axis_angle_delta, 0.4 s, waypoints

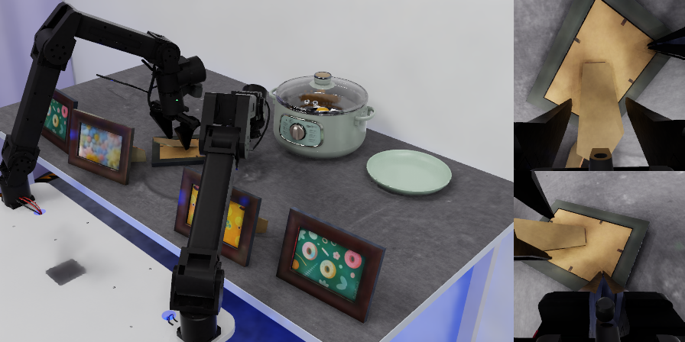R 448 117 25, 5 71 -71, 96 -23 -17, 0. L 386 198 47, 10 -1 -99, -11 -99 0, 70. Camera -496 -897 772, 63 59 -50, 68 -73 1

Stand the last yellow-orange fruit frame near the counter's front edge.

right position: -0.1 -0.1 -0.6; rotation: -0.88 0.46 -0.12 1.3
left position: -0.7 0.2 -0.8; rotation: -0.10 -0.99 0.06 17.9; gripper: 7.1
